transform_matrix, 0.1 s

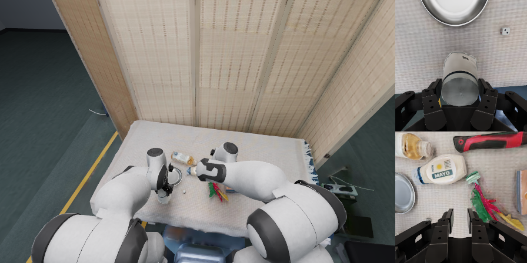R 412 -45 136, 7 25 -97, -14 -96 -25, 22. L 306 216 118, -17 3 -98, -20 -98 0, 55. Camera -59 -11 1091, 64 4 -76, 5 -100 -1
right matrix: 0.988 -0.142 0.068 0.412 -0.155 -0.956 0.248 -0.045 0.030 -0.255 -0.966 0.136; gripper: 0.022
left matrix: 0.964 -0.202 -0.175 0.306 -0.200 -0.979 0.032 0.216 -0.177 0.004 -0.984 0.118; gripper: 0.055

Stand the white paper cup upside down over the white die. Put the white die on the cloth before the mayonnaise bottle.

right matrix: 0.989 -0.134 0.059 0.416 -0.145 -0.951 0.273 -0.059 0.020 -0.278 -0.960 0.138
left matrix: 0.967 -0.185 -0.174 0.312 -0.182 -0.983 0.035 0.204 -0.178 -0.003 -0.984 0.117
